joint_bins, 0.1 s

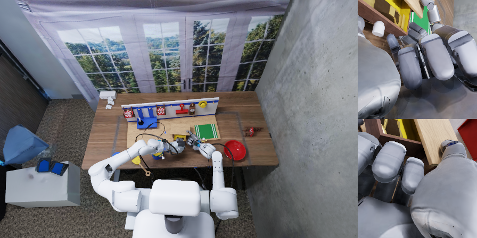R joints -57 -4 -1 -107 80 -50 -49, 569 -72 83, 64 77 0, 3 -2 100, 37, tips -58 -135 244, -55 -180 244, -21 -128 155, -1 -126 152, 16 -134 143. L joints 22 54 59 -120 115 -34 6, 485 -11 86, 85 -6 -52, -4 -100 4, 38, tips -75 149 217, -73 196 216, -33 154 119, -11 157 116, 4 170 108. Camera -157 -15 1381, 55 0 -83, 1 -100 0

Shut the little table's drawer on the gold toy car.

128 128 128 128 128 128 128 0 128 128 128 128 128 128 128 128 128 128 128 128 128 128 128 129 128 129 129 129 129 128 43 130 132 127 130 124 127 128 128 128 128 128 128 128 128 128
